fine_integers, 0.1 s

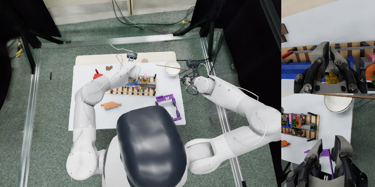R 458 -271 204, 54 30 -78, 0 -93 -36, 22. L 592 45 82, 45 0 -89, -20 -97 -11, 0. Camera 9 16 1235, 33 -2 -94, -5 -100 0
45806,-27108,20415,-26681,1506,-7902,2244,59188,4507,8164,-29835,3469,-7065,0

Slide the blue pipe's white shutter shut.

45826,-27109,20413,-26683,1501,-7908,2316,59164,4512,8196,-29833,3473,-7080,0
